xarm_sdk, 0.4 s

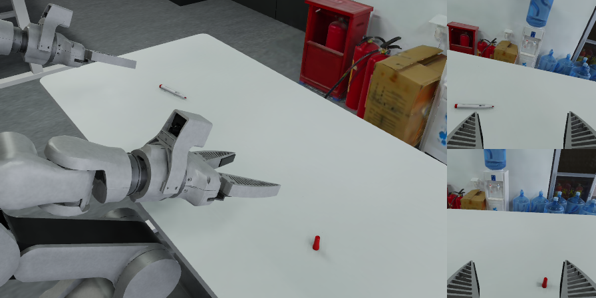R 358 -275 210, 89 3 -45, 4 -100 3, 107. L 368 271 214, 90 -8 -43, 2 -97 23, 107. Camera -31 -735 707, 47 65 -59, 81 -58 0
right.set_servo_cartesian([358.2, -274.6, 210.4, 176.6, -63.2, 5.5])
right.set_gripper_position(761)
left.set_servo_cartesian([368.2, 270.9, 213.8, 151.4, -61.0, 26.9])
left.set_gripper_position(758)

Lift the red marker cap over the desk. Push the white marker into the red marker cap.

right.set_servo_cartesian([379.9, -285.9, 190.8, 172.0, -53.9, 17.3])
right.set_gripper_position(668)
left.set_servo_cartesian([407.4, 291.1, 192.4, 170.1, -56.5, -3.4])
left.set_gripper_position(665)
